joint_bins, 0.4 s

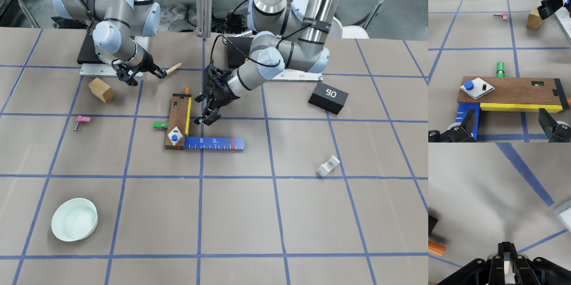R joints 84 -110 155 -110 -71 34, 134 -163 39, -38 37 -85, -70 -72 0, 12. L joints -103 -102 -136 -21 49 75, 355 -23 91, 0 -67 -74, -100 1 0, 88. Camera 891 -2 803, -51 5 -86, 1 100 5

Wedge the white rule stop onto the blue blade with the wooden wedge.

128 114 118 152 128 128 0 128 128 128 128 128 128 254
